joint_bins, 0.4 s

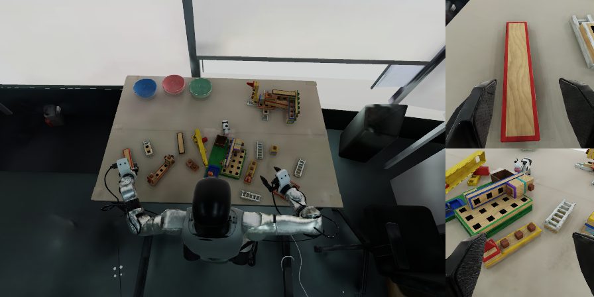R joints 21 -104 30 -14 83 -44 22, 258 -224 130, 78 55 -30, 58 -82 0, 74. L joints -5 51 30 12 -40 42 -7, 296 432 54, 80 31 -52, 37 -93 2, 54. Camera -180 -18 1139, 48 0 -88, 4 -100 2

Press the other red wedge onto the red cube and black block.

128 128 128 128 128 128 128 235 127 127 129 126 128 131 131 166
